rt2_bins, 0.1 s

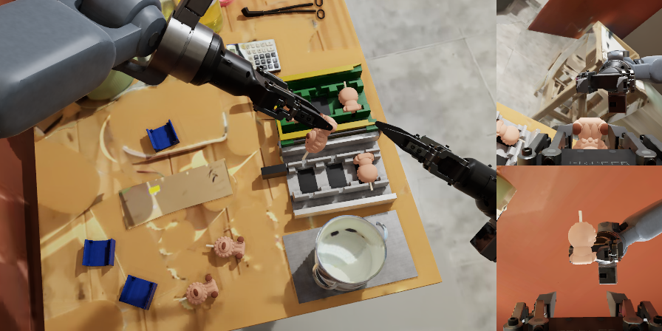R 443 -148 254, 39 87 29, -59 -1 81, 52. L 450 -58 269, -22 -83 -50, -72 -21 66, 35. Camera 158 -8 868, 35 8 -93, 3 -100 -7

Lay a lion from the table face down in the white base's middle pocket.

0 126 127 130 133 126 129 126 132 122 134 121 132 132 254
